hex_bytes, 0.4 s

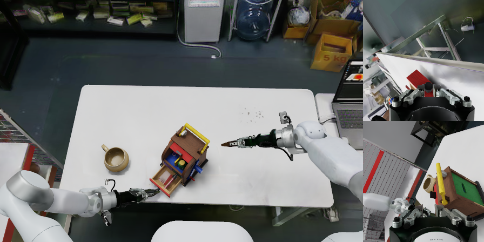R 142 1053 447, -92 40 6, 38 82 43, 24. L -131 1306 338, 85 44 28, -52 71 47, 17. Camera 1338, -2 89 46, 100 2 0

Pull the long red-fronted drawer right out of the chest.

800800800800800800B8270A7FB93D7FD8057FAFFF
